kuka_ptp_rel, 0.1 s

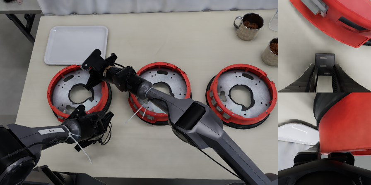R joints 51 153 -128 17 14 -20, 418 260 67, 44 69 -58, -84 54 0, 13. L joints -39 93 -26 27 32 -113, 182 223 24, 13 20 -97, 78 -62 -2, 19. Camera 0 1 853, 38 8 -92, 6 -100 -7

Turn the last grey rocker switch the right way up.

R: PTP_REL {A1 -0.06, A2 -0.04, A3 0.04, A4 0.78, A5 0.02, A6 -0.43}
R: GRIP(0.0)
L: PTP_REL {A1 -0.04, A2 -0.05, A3 0.00, A4 -0.03, A5 0.04, A6 -0.03}
L: GRIP(12.2)
